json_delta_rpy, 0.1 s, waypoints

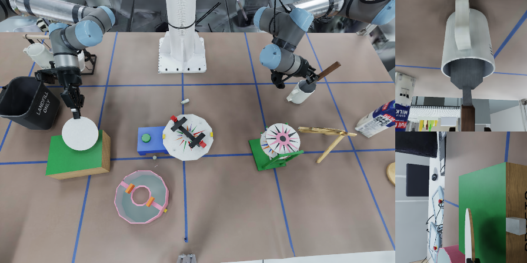R 471 -408 170, 86 9 -50, -50 -5 -87, 4. L 310 572 191, -13 87 -47, -99 -16 -1, 36. Camera 852 -1 823, -41 6 -91, 6 100 4

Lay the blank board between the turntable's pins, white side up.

{"right": {"position": {"x": 1.0, "y": -0.2, "z": 20.6}, "rotation": {"roll": 0.0, "pitch": 0.0, "yaw": 0.2}, "grip": 0.00}, "left": {"position": {"x": -0.2, "y": -0.3, "z": 0.5}, "rotation": {"roll": 0.7, "pitch": 0.2, "yaw": -0.3}}}
